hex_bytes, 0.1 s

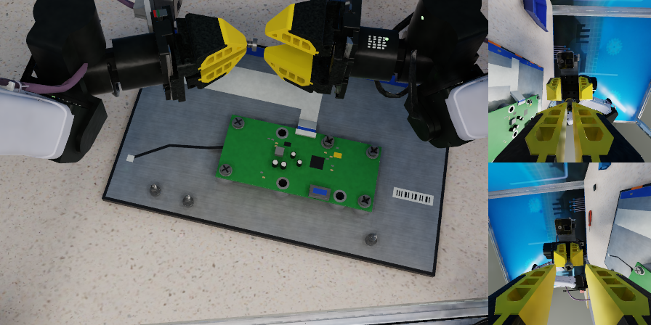R 46 551 368, -99 3 14, 2 100 -8, 40. L 1 548 361, 97 4 23, 3 -100 5, 6. Camera 711, 2 93 37, 100 -2 0

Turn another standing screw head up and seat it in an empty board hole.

7FB8007FF8008008009108057FF7FA7F97F37FCFFF
